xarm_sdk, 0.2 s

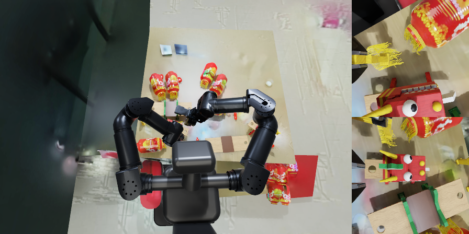R 362 -25 251, 10 27 -96, 94 -35 0, 21. L 254 54 163, 0 0 -100, 85 -52 0, 12. Camera 32 51 1326, 32 0 -95, -3 -100 -1
right.set_servo_cartesian([362.0, -25.5, 250.5, 179.9, -16.7, 69.3])
right.set_gripper_position(171)
left.set_servo_cartesian([254.2, 54.0, 162.6, 180.0, 0.1, 58.3])
left.set_gripper_position(97)

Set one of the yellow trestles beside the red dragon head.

right.set_servo_cartesian([362.0, -25.5, 250.4, 179.9, -16.6, 69.3])
right.set_gripper_position(182)
left.set_servo_cartesian([252.0, 47.8, 145.5, 180.0, 0.1, 56.9])
left.set_gripper_position(0)
